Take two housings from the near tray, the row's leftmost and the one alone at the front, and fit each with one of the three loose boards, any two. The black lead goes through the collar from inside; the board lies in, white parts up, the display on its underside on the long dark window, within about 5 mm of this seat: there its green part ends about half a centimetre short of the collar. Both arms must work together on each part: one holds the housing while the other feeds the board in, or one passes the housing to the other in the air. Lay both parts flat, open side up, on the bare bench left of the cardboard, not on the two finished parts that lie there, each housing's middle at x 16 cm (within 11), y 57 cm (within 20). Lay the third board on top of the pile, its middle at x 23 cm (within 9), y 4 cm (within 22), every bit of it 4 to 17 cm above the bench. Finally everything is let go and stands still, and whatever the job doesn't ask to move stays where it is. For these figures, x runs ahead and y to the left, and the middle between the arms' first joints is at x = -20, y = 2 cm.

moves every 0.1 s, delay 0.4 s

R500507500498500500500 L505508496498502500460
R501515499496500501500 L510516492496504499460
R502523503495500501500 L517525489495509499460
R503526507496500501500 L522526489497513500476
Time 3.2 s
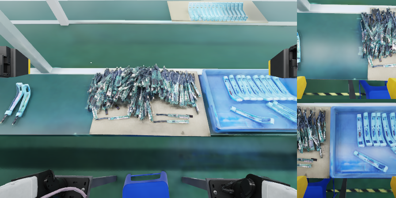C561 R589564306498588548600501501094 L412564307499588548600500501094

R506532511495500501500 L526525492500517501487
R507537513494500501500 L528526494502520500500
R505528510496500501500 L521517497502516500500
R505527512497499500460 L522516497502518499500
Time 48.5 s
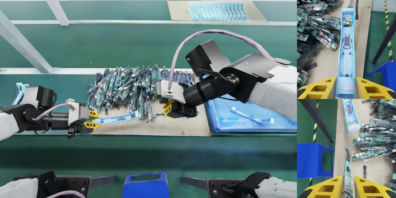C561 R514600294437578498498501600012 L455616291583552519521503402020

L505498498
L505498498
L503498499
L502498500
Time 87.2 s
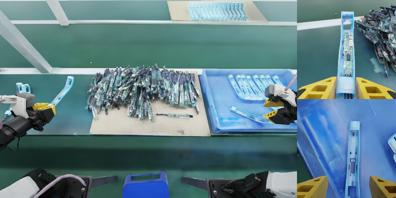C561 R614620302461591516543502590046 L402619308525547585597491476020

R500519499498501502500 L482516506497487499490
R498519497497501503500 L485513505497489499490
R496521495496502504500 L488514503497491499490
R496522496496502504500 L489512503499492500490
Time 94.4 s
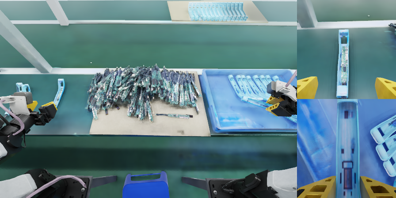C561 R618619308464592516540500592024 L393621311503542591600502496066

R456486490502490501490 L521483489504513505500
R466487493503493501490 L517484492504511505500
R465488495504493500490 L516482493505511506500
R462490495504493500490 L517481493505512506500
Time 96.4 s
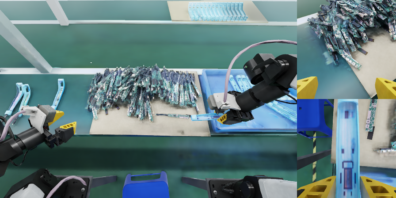C561 R562614294462592493492505600024 L429615292549550572583499444066

R459502500499500504490 L536496493499515499500
R462502503499501504490 L537500494498515500500
R464500505499502504490 L536502494496513499500
R467498506500502504490 L537506495494512500500
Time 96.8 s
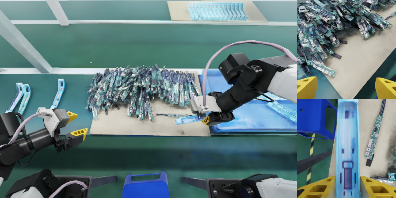C561 R546615293463593490481503598024 L444614287565550557566499425066

R469494509502502505490 L537507496494511501500
R469492510503501505490 L539507497494511501500
R476491509503501505490 L525503500496506501500
R478491509503501505490 L526499504498505501500
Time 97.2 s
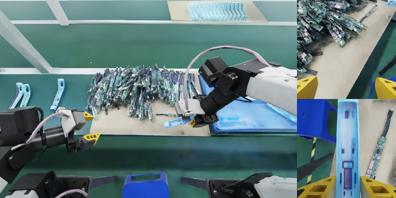C561 R538619292464593487479506598024 L456614285574551543551499414066

R479491510503501505490 L533494510502507500500
R476492510503501505490 L541490513503510499500
R479492509503501504490 L532489513503507499500
R480491508503501504490 L533487515505506498500
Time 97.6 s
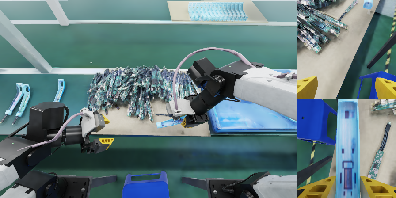C561 R531620292464592487479506598024 L468619282578557527538492408066

R480490509504501505490 L537485517507506497500
R480491510504501505490 L538485517506506497500
R483491509503501504490 L528486515505504497500
R483491509503501504490 L524487514505502496500
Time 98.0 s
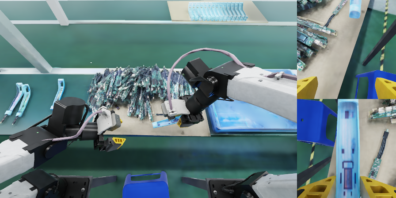C561 R527621293464592487478506597024 L478621283579558518528491404066

R483491508503501504490 L523487513506501496500
R483490508503501505490 L522488511505501497500
R485490508503501505490 L519487511505501497500
R486490508503501505490 L514486511505500496500
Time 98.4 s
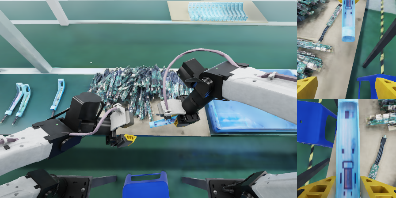C561 R525621293464592487478505597024 L488621286581558514522494403066

R486490508503500505490 L513485512505499496500
R486490508503500505490 L513485512505499496500
R485490508503501505490 L514485513505499496500
R485489508504501505490 L514485514505498496500
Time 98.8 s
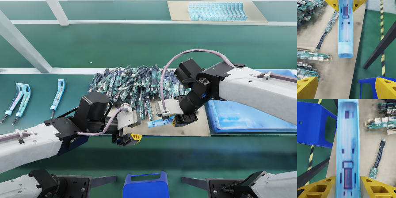C561 R523621293464592487478505597024 L493621287581557514520495402066

R485489508503501505504 L515485514505498496500
R486489508503501504490 L512485512504499496500
R487490508503501504493 L510485511504499496500
R489490507503501504493 L508485510504500496500
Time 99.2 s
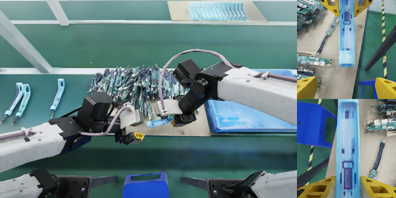C561 R522622293464592487478505597024 L495621288581557515521496402066

R490490507503501505493 L508485509504500496500
R490490507503500505490 L508485509504500496500
R489490507503500505490 L507484508504500496500
R491491505502500504490 L506487507503500497500
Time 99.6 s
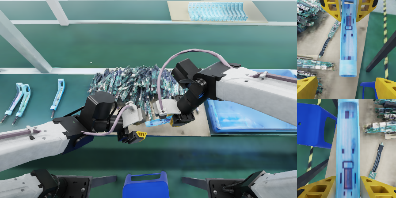C561 R521622294464592488478505598024 L497621289581557516522496403066

R493493503501500503490 L503493503
R495496500500500503504 L502495501
R497497500 L501497500
R498498499500500501490 L500498500
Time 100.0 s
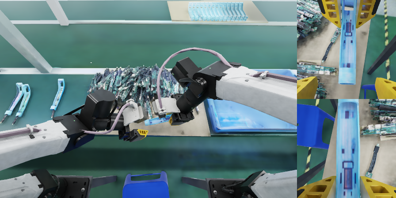C561 R520621295463592490479502598024 L498619291582555518523498403066

R499498499 L501498500
L500498500
L500498500
hold
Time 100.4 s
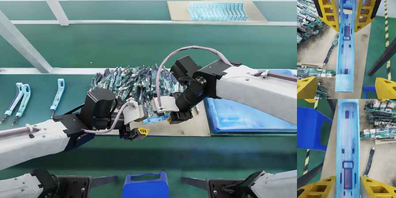C561 R519620296461591490479501598024 L498618292582554518523499403066

hold
hold
hold
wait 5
L500500500500500500460
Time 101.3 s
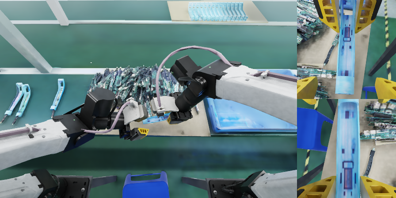C561 R518620295461591490479501598024 L498618292582554518523499403066

L500500500500500500460
L500500500500500500465
L500500500500500500483
R500499501500500500504 L500500499500501500490
R500499501500500500490 L500500500500501500490
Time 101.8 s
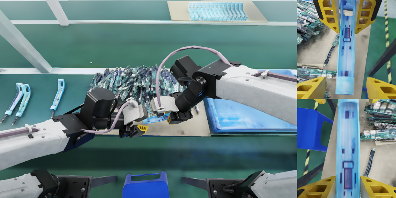C561 R518620295461591490479501598024 L498618292582553519523499403036

R500499501500500500493 L500500500500500500490
R500500501500500501493
R500500500500500501493
R500500500500500500519
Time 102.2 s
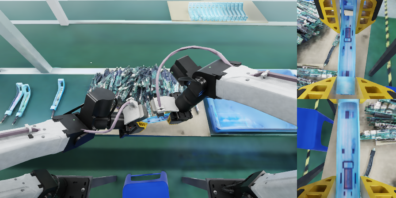C561 R518619295461591490479502598024 L498618292582553519523499403020

R500500500500500500519
R500500500500500501512
hold
hold
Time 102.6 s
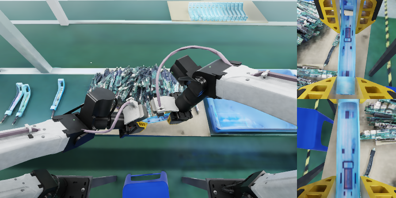C561 R518619295461591490479502598027 L498618292582553519523499403020

R501502499
R498495503502500501500
R496487506503500502500
R494476509504500503500
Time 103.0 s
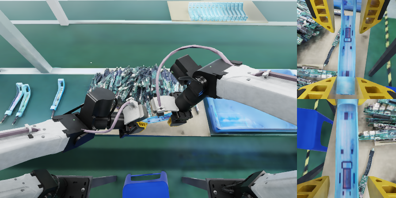C561 R518619295460591490479501598042 L498618292583553519523499403020

R494468510505500503500
R496461508505500503500
R498457507504501503500
R499467505503501502500
R507470507501505502485 L491498504501498499490
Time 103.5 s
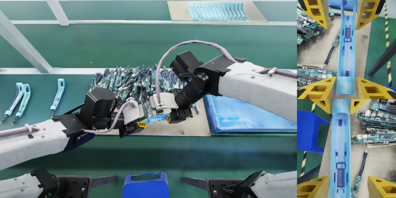C561 R517614298458591494479497598042 L498618292583553519523499403020

R517471508498508500485 L483495508502495499490
R516476509498509500492 L483496507502496499490
R522484509498509500500 L472500506501495500490
R531494506495510499500 L462505505499495502490
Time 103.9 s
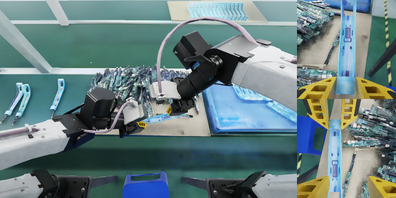C561 R516602300455589498479492597038 L498617292583553519523499403020

R535498506493510498500 L459505505500494501490
R535507502493508498500 L460504501500498501490
R534515498493505499500 L458509495498501503490
R529517495493502499500 L465510492498503503490
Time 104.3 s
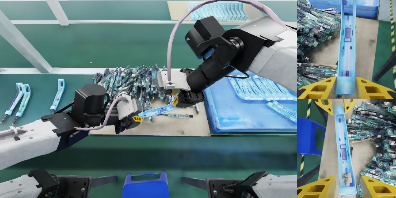C561 R522595302455589500488494599027 L493613296583550526529502404020

R521529487492499499500 L471509489500506502490
R514538483492497500500 L472509486499507502490
R510535484493497500500 L478508488500507501490
R505534491497500501500 L481504490502507500490
